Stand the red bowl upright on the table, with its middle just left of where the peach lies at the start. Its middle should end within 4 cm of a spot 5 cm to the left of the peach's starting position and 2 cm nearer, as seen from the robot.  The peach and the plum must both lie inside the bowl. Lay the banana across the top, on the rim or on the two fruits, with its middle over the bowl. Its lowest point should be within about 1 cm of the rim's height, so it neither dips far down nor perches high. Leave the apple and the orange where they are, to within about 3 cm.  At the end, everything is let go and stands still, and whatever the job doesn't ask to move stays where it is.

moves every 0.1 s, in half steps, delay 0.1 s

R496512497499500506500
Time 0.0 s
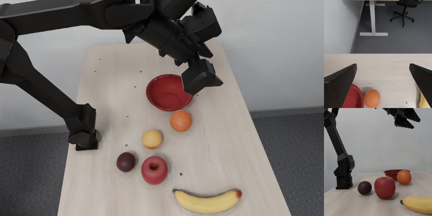C554 R532591340577564507510499400086

R482542489499504520500
R463578478498508538500
R442604468497510554500
R422610467500510563500
R410600469499512565500
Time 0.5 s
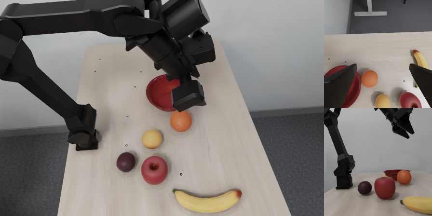C554 R522607336556583502505499400086

R409580475500510559500
R424556483502508547500
R449532489501506531500
R478512496500502512500
R496502499
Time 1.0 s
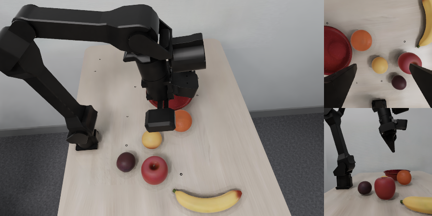C554 R504621331519598500498500400086

hold
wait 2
R498514500499500504500
R488550502500500510500
R471588503501500518500
R457610503502500525500
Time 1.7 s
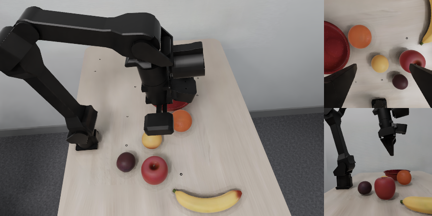C554 R501627331514599500498500400086

R455602503502500523500
R465570502500500514500
R484528501
R498506502
hold
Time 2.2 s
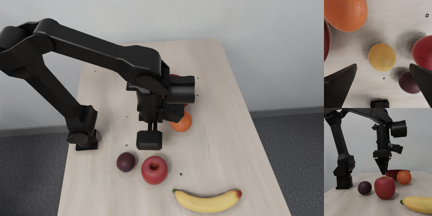C554 R493644331501600500498500400086

hold
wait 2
R500510500500500500494
R498522500502500500494
R498528500500500500494
R500530500
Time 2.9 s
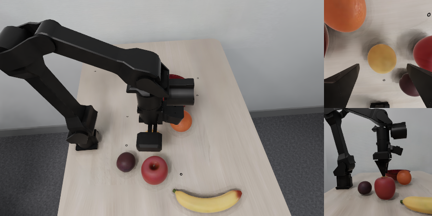C554 R493646331501600500498500400078

R502530500
R500532500
R500530500
R500530500
R500522500500500500494
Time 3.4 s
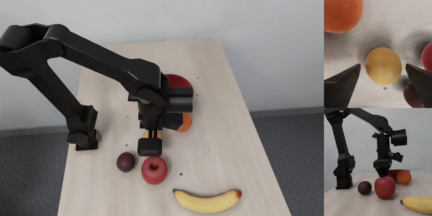C554 R493654331502600500498501400074

R500512500500500500494
R500506500500500502489
R498504500500500502489
R500498502500500500489
R498498502502500500489
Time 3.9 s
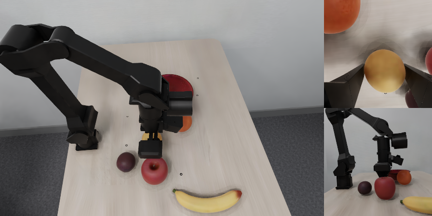C554 R493656331501600500498500400058

R500486500500500500489
R500474500500500500489
R500468500500500500489
R498470502500498500494
R498470500500500500494
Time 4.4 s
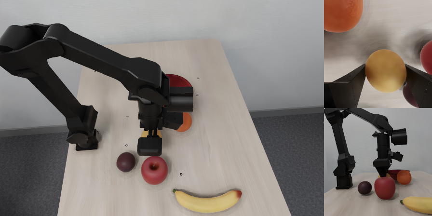C554 R493652331501600500498500400053

R498480500500500500494
R500478500500500500505
R500474502
R500470502
R498470500
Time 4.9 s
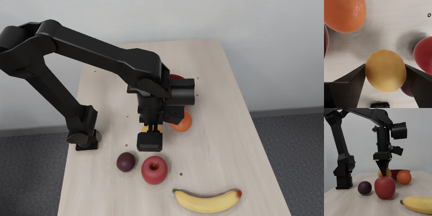C554 R493645331501600500498500400054

R498470500
R498480500
R500492500
hold
hold
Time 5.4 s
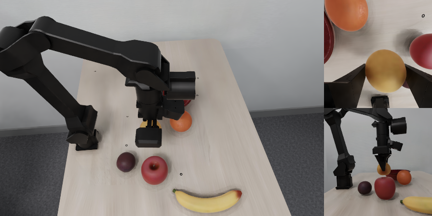C554 R493641331501600500498500400054

hold
R507494507500496500500
R526484527500488500500
R552474555500478498500
R569466584500470498500
R573466611502464500500
R567470633502462500500
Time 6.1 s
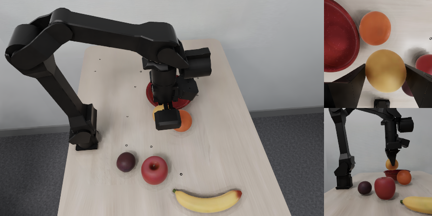C554 R504635344501600501515500401054

R551478642500462500500
R534484635500466500500
R518492612500474502500
R507498570500484500500
R502500527500494500500
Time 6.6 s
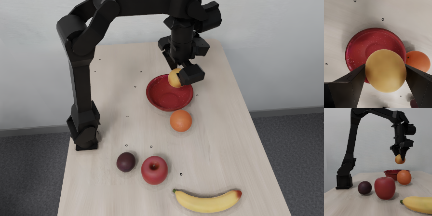C554 R514632374500600501542501409054

R499500506
hold
hold
hold
R502514502
R507548505
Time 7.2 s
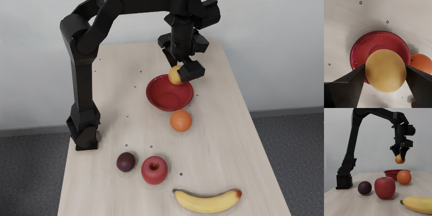C554 R514632376501600501543501410054

R509586508
R503606507
R497598504
R496566499
R498530500
